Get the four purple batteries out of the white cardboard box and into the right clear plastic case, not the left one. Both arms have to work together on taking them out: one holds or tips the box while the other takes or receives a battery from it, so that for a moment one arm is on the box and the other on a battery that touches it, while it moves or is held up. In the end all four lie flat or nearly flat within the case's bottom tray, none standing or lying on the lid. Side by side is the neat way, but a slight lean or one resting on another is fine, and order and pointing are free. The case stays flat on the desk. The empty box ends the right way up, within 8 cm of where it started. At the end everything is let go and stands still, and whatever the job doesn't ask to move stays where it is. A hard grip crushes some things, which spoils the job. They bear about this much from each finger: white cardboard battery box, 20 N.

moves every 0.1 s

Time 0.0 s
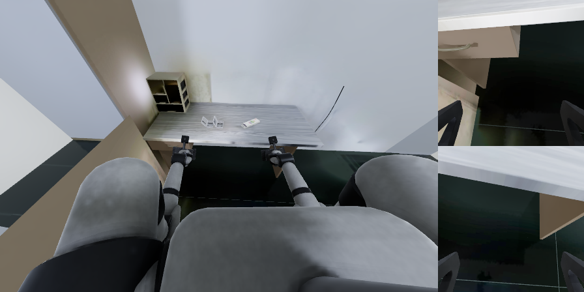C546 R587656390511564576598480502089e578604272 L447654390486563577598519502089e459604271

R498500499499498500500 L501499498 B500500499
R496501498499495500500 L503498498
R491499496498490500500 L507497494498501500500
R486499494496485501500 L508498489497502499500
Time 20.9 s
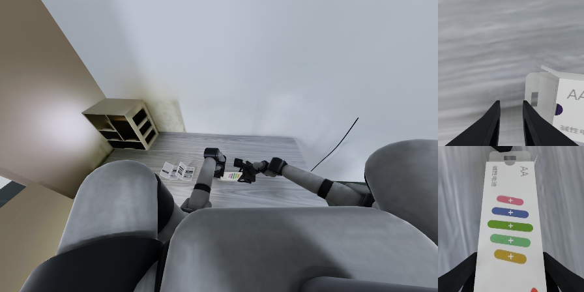C545 R526660342445583511520500598054e599581271 L492668347502599513598500481020e475605270

R499493502499499497500 L505498501
R498494501 L504499500
R499498499500500502500 L503499500
R500500499500500503500
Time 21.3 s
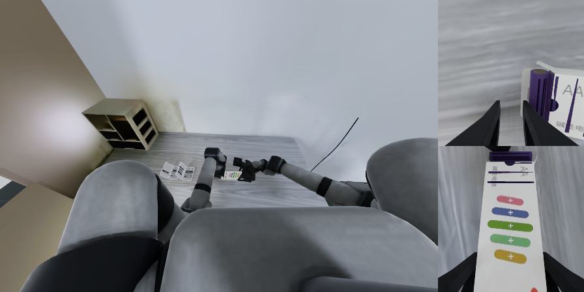C545 R525659343447584511520499598054e599581272 L493668348503599513598500481020e475605271

R502506497501499509500
R503510496502499514500
R505517493501500515500 L502500500
R503518492501500516500
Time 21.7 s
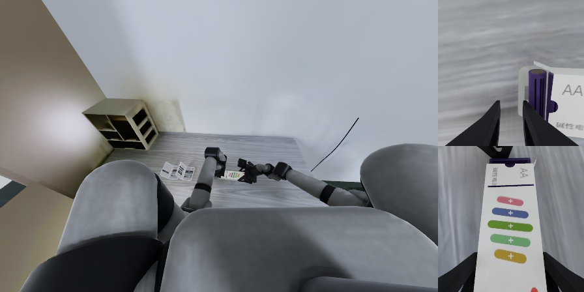C545 R527662344432572516520498598055e599584268 L494667348503599513598500481020e475605271

R503516494501500514500 Le504500498
R499511494500499512500 Le504500498
R496503496500499507500 L498499499
R496496498499499504500 L496499500
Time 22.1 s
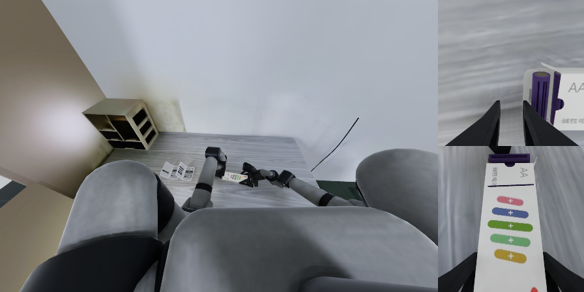C545 R528667343424563517521499598055e597588265 L494668348504599513598499480020e476605271

R497494498 L492499502
R498492498 L490499502
R498493499 L493498502
R498495498 L495498502
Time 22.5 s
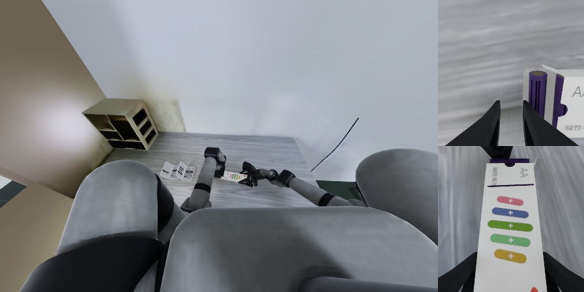C545 R527665343423562517520499598055e597588265 L493668348504599513598498480020e475605271

R500499498 L495498502
R500500498 L495498502
R501502498 L495493502
R502502498 L495489502
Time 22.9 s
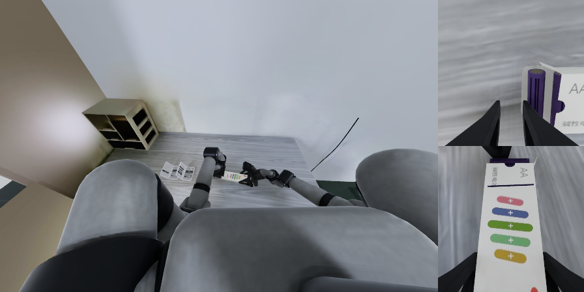C545 R527665343423561517520499598055e597588265 L494667348505599512598498480020e474605271

R501501498 L494488503
R499499498 L494490502
R499499498 L500494501
R499498497 L503497501
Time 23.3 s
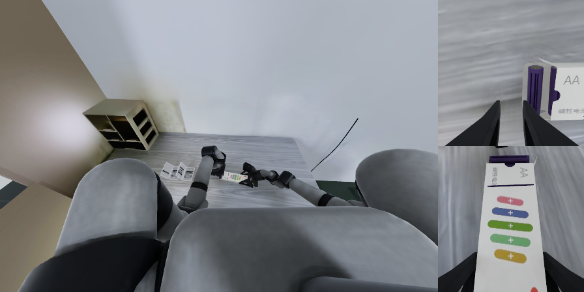C545 R528667343423562517521499598055e596589265 L494665348505599513598498480020e472604272

R499497498 L505499501
L503500500
L503501499
L504501499
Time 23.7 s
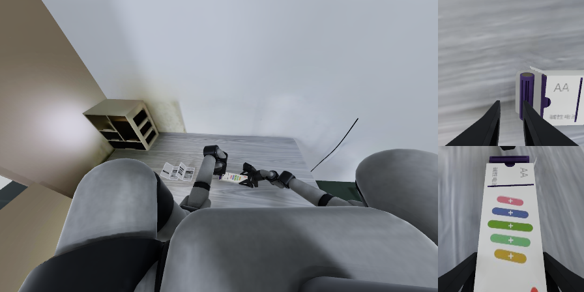C545 R528667343423562516520500598055e596589265 L496664349505599513598498481020e474604272

L506501499
L506501499
L504501499
hold
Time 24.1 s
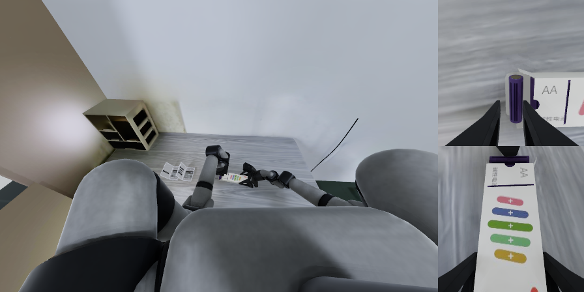C545 R528667342423562515520500598055e596589265 L498664349505599513598498481020e476604272

hold
L498501500
L498501500
hold
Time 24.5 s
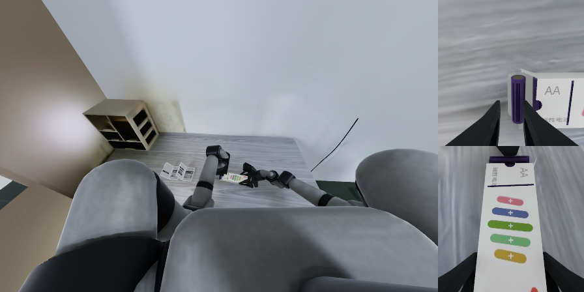C545 R528667342423562515520500598055e596589265 L498664349503599513598499481020e477604272

hold
hold
hold
hold
L502502500
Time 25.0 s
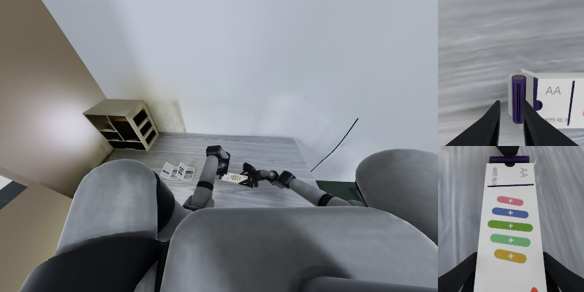C545 R528667342423562515520500598055e596589265 L498665349503599513598500481020e477604272

L503504500500499500500
L503508500
L503510500
L501508500
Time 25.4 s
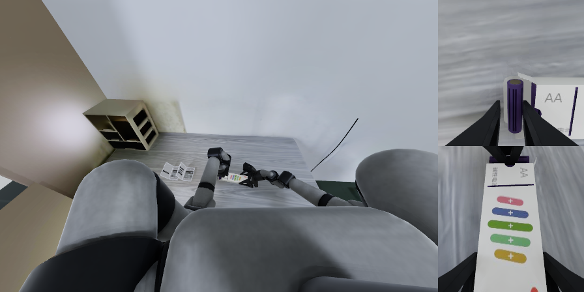C545 R528667342423562515520500598055e596589265 L499668348502599513598500481020e478604272

L501503501e508500497
L500500501500500499495e508500497
L501499499500499499495
L501498500500499499494
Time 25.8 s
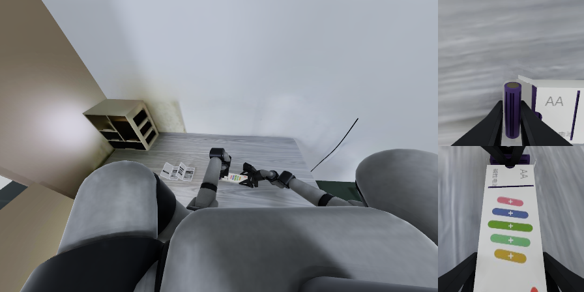C545 R528667343423562515520500598055e596589265 L499669349502599513598500481015e480604272

L500498500500500499494
L500498500500500499494
L498498501500500500495
L500498501500500500495
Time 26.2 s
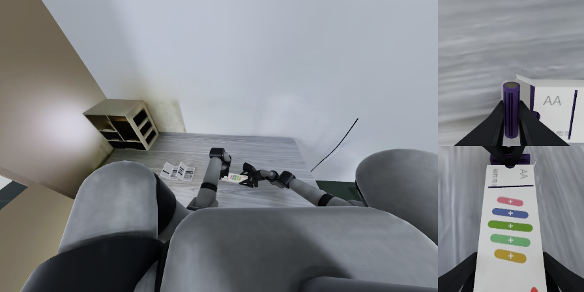C545 R528667342423562515520500598055e596589265 L499669349503599513598500481013e480604272

L500499500500500500495
R500498500 L500500499500500500507
R499497500 L500499500
R499494500 L501496501
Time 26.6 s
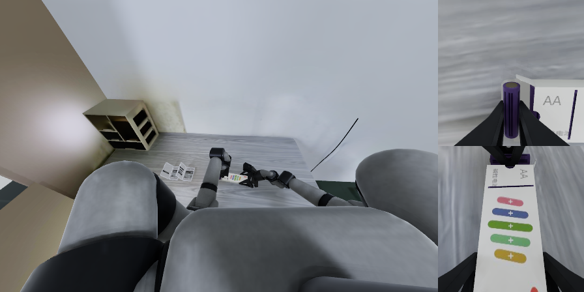C545 R528667342423562515520500598055e596589265 L499669349503599513598500481013e480604272

R498491500 L502494500
R499490500 L501492500
R499489500 L500490500
R500490500501501501500 L501490500
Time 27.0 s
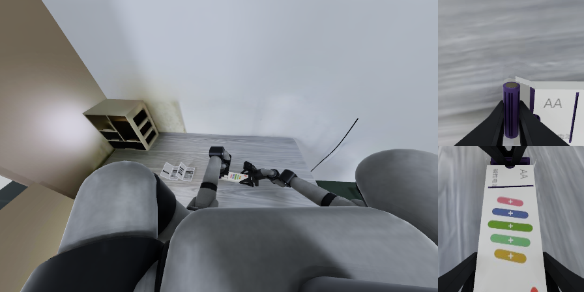C545 R528664342422561515519500598055e598587265 L499666348504599513598499482013e480604271

R500492500 L500490500
R499494500 L494489500502501500500
R498495501 L488487501504502500500
R499497502 L481485501505507500500
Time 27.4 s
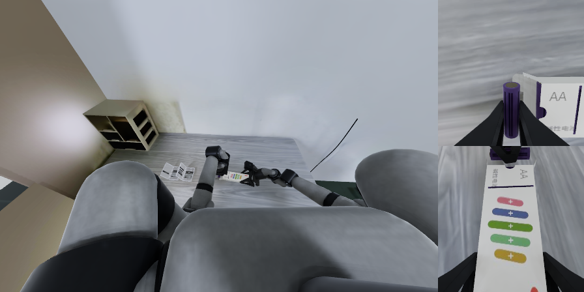C545 R529663342422561515519500598055e599587264 L498663349505599515598498481013e477605270

R499498502 L479486500506512500500
R499498502 L469491500506515501500
L468495500505518500500
L468497500503519501500
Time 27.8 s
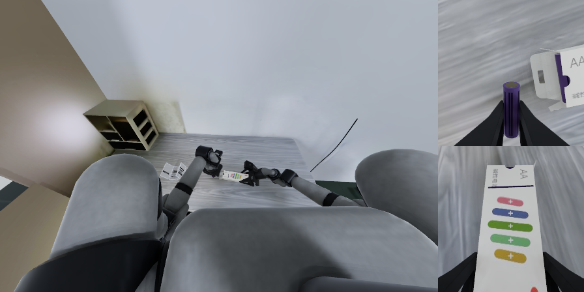C545 R528662343422561516520500598055e599587264 L489660347512597520590497457013e452600270

L466497502502519502500e444466510
R499499500 L467497502501519502500e450460512
L467497502501519502500
R495499502 L467497502500518503500
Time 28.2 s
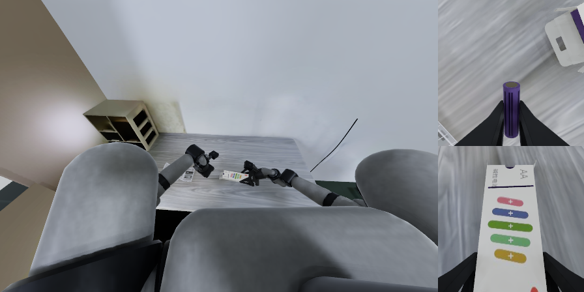C545 R528662343422561516520499598055e599587265 L480659347518597516575497434013e433585274

R490499503500499500500 L464498502499518504500
R478498505500498500500 L466498503499518505500
R472499506499497500500 L466497503499518506500
R466495510500497500500 L468497503499519506500
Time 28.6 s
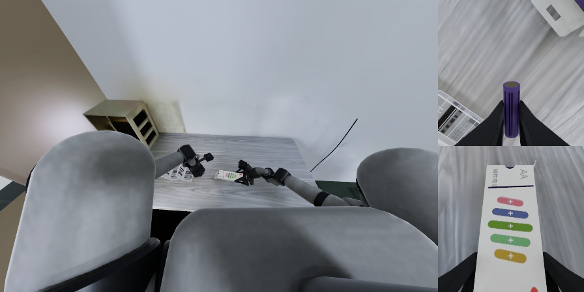C545 R519663344422560515518499598055e594590267 L469660346517598509555498416013e425570278

R465494511500497500500 L469497503498519505500
R464495510500496500500 L468498503499518505500
R466496510500496500500 L469499503500517506500
R477496506 L479500500499511504500
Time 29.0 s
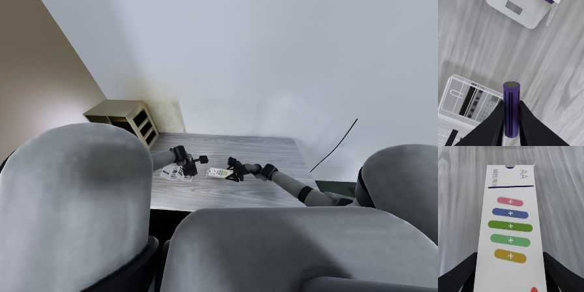C545 R508662348421560513515499599055e587592272 L459660346513599504534499406013e422562279

R480496505 L483502499499509503500
R482498504499498499500 L485502501500511503500
R482499503 L483503499500510504500
R484496503500497500500 L486502500500507503500
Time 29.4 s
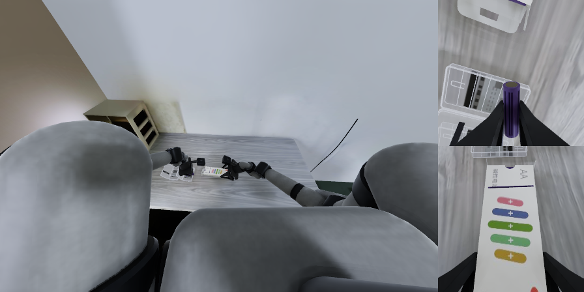C545 R500661350421560512514499599055e582593275 L454661346509600501520499402013e421559279

R489497503 L490502500500509502500
R491499501 L491503499500510503500
R491499500 L490503499499509503500
R492499500 L491503500499508503500
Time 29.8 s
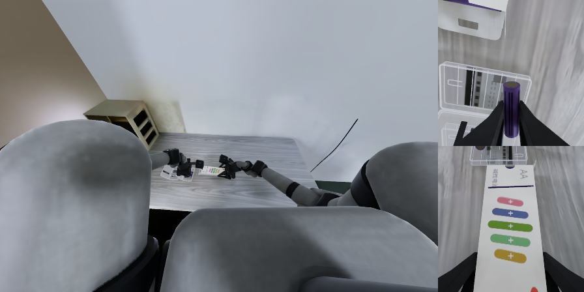C545 R496660351421560511513498599055e579594276 L450662346506600500508499400013e421558280

R495499500 L493502501500506502500
R496499500499498500500 L497503499500509502500
R497500500 L497505499500513503500
L497504500500511503500
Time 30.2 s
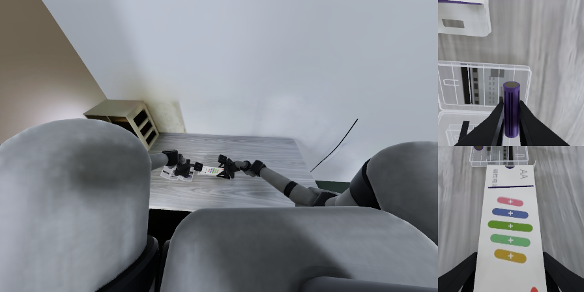C545 R495661351421560510513500599055e578594277 L448664346502600499495499400013e422558280

R499498500 L500502501501507502500
R500498499 L501500501501503501500
R500498499
hold
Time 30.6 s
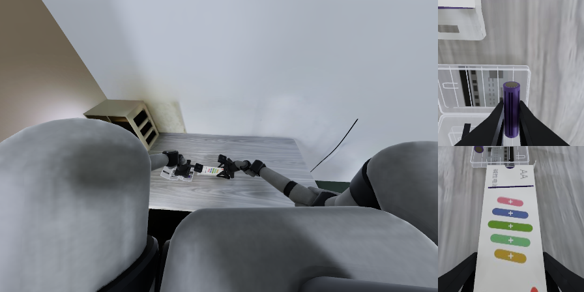C545 R495661351421560510512500599055e578594277 L448664346501600499491500400013e422558280

hold
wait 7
L500501500
L499502499500501500500
L500506499
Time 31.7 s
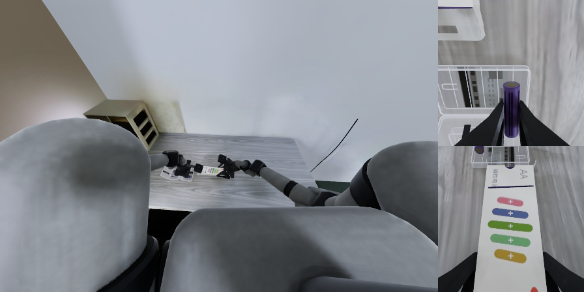C545 R495661351421560509511500599055e578594278 L448665346500600499490499400013e422558280

L500509499
L501509499
L502507499
L502503501501500499500
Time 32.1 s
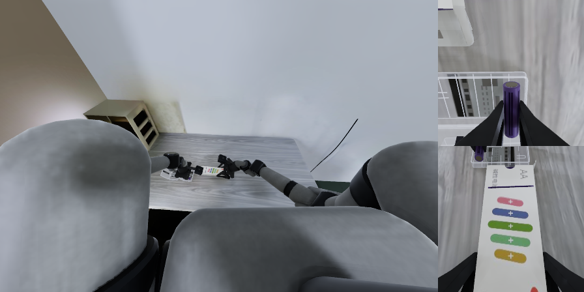C545 R494661351421560509511500599055e578594278 L448668345500600499489499401013e423560281

L501501502501500498500
L501500502500500497500
L500501502500499497500
L500501501500499497514
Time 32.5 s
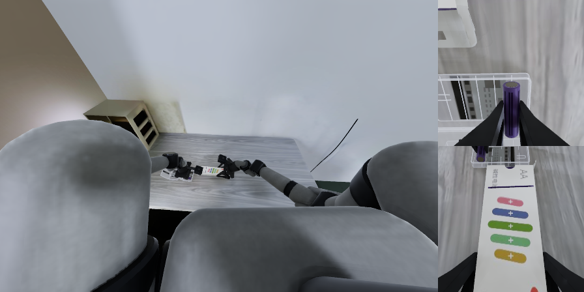C545 R494661351421560509511500599055e578594278 L448668345502600499488499401013e423560281

L502501500
hold
L500500501500499499494
L500498501500499499494
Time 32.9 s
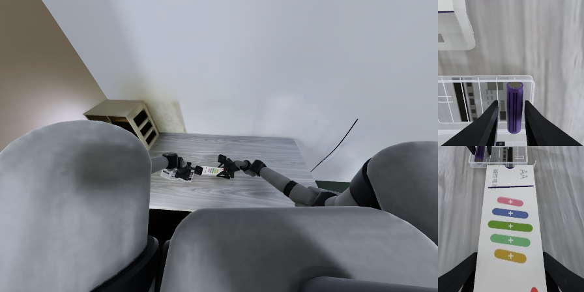C545 R494661351421560509511500599055e578594278 L449669345504600499488499401023e423561281

L500496501500499499494
L501490501
L501485501
L500478501500498497500
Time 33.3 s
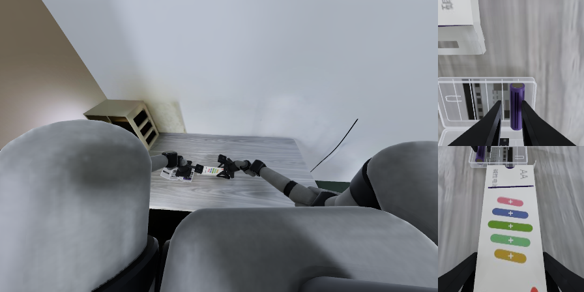C545 R494661351421560509511500599055e578594278 L451665346507600500488501401018e422559280

L497475499499497496500
R495499500 L497474498499495492500
R491499501 L498473500499493488500
R482498502 L495472503499491485500
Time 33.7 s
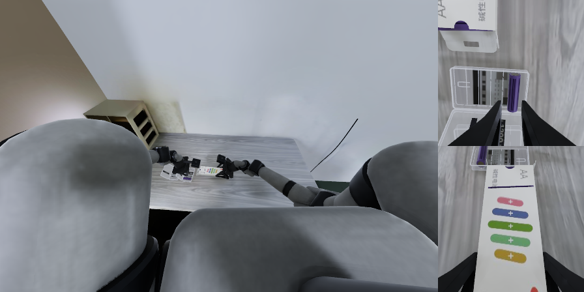C545 R493660351421560509511499599055e577594278 L451657345518598499495500400018e418554277

R478499503 L493473503499491484500
R475498503 L490477505500492485500
R478498503 L489484504500493488500
R483498504 L488489503499494490500
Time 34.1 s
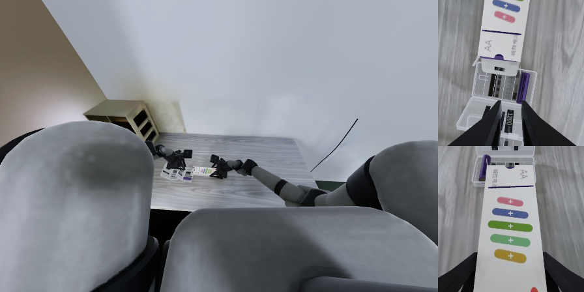C545 R484661351420560507509500600055e571595280 L448647349539592504507501400018e414550274

R491499504 L492494500499497494500
R493500504 L493496501499497495500
R493501504 L494496502500497495500
R491500503 L492496504500497495500
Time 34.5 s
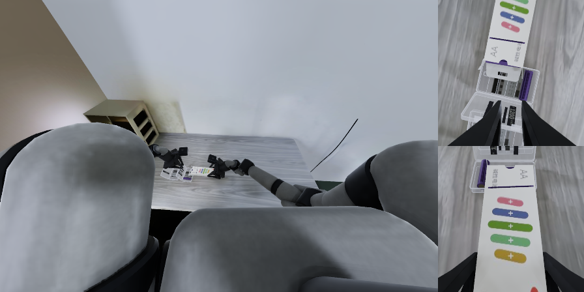C545 R481661351420560507509501600055e568595281 L446645350546589506511501401018e414550273

R491500503 L493496503500497495500
R493500503 L494497502499497496500
R494501503 L496498502499498496500
R493502503 L495498503500498495500
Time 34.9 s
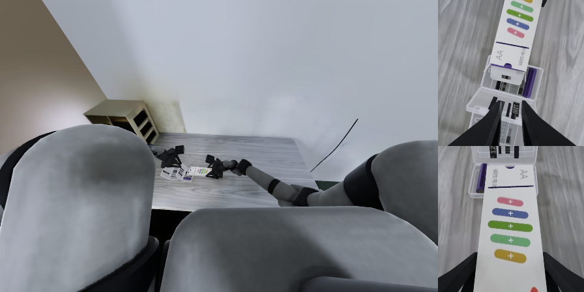C545 R478662351421560507510501600055e566595281 L442644352550586508514501401018e414551272

R495501503 L496499501500498497500
R498499503
R500498503 L502500498
R500498503
R500498503
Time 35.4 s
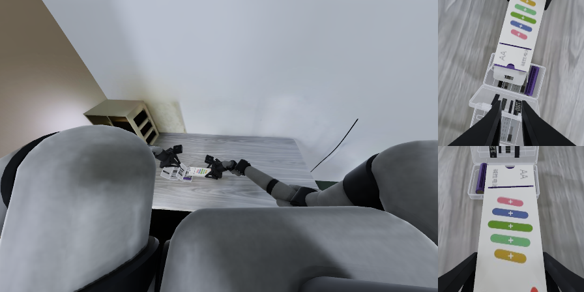C545 R477662351421561507510501600055e565595282 L442644352552585509516501401018e414552272

R500499503
R500499502
R499498502
hold
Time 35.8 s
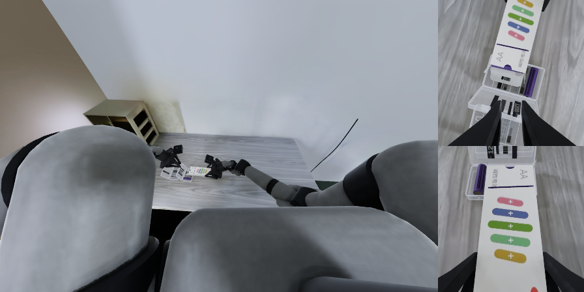C545 R477662352421560508510500599055e565595282 L442644352552585508515500401018e414552272

hold
hold
hold
R501502500
R501503499500501500500
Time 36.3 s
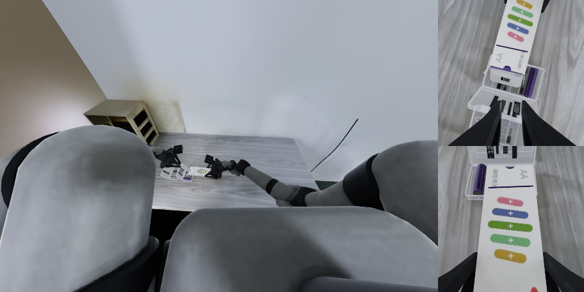C545 R477662352421561508511501599055e565595282 L442644352552585508515500401018e414552272

R501505498
R502506498
R503504497500500497500
R504501497499501494500
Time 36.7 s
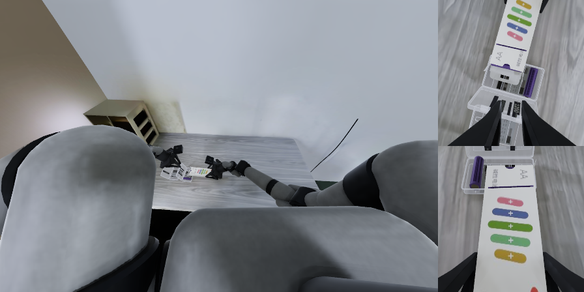C545 R478664352423563509512500599055e565595282 L442644352552585508515500401018e414552272

R503493498499501489500
R500487498499500487500
R499482502499499485500
R499482504499500484500
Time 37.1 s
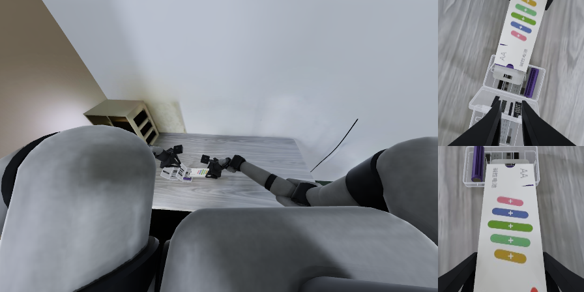C545 R478661351436577508513501599055e565592285 L442644352552585508515500401018e414552272

R497483503499499485500
R494484502499499487500
R494488501499499491500
R495491500499499495500
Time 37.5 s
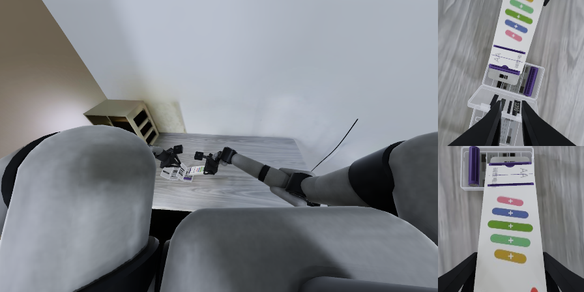C545 R477656352449585508513498599055e561588291 L442644352552585508515500401018e414552272

R499497498
R502501497
R501502497
R501501497
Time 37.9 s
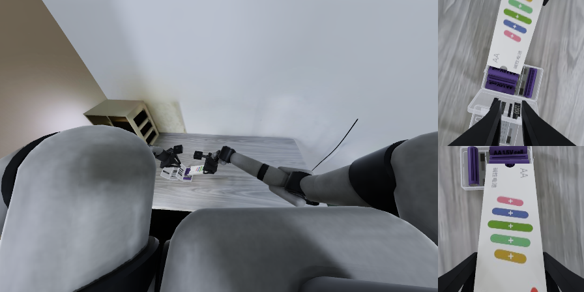C545 R476655353450586508513498599055e560587291 L442644352552585508515500401018e414552272

R501501497
R500500498
hold
hold
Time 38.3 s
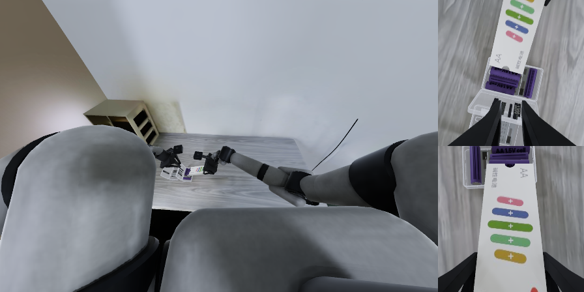C545 R476656352450586507512499599055e560587291 L442644352552585508515500401018e414552272

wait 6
R501498499
R501498499
R502495499
R502492499
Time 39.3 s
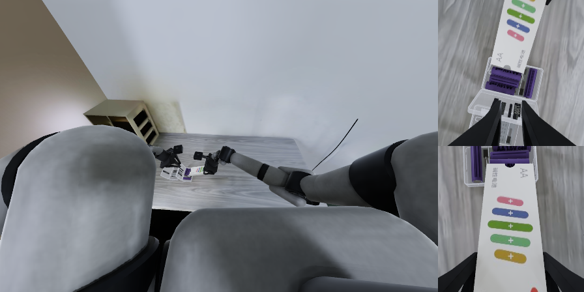C545 R477655352451587507513499599055e561587291 L442644352552585508515500401018e414552272

R504489500
R506488500
R507488499
R507489499
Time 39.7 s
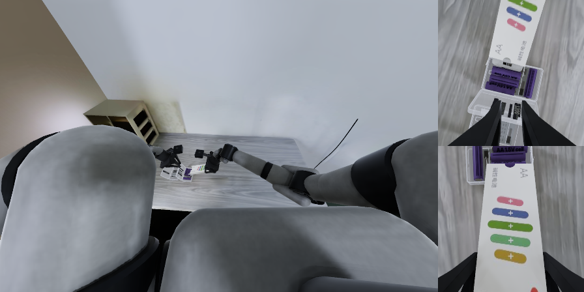C545 R479651352451587507513499599055e564586291 L442644352552585508515500401018e414552272

R509492499
R513495500500500502500
R523499502500501505500
R532503502500502507500
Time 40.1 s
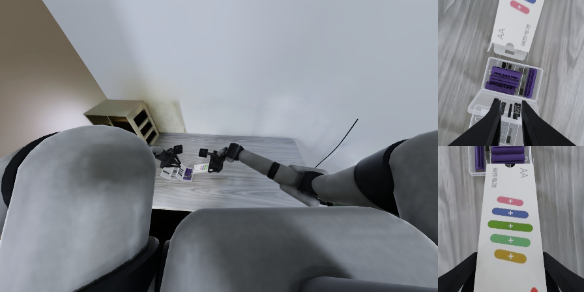C545 R483650352449586507512499599055e569585290 L442644352552585508515500401018e414552272

R538506504501503507500
R538511500500502507500
R537509501501502508500
R537508502501502509500
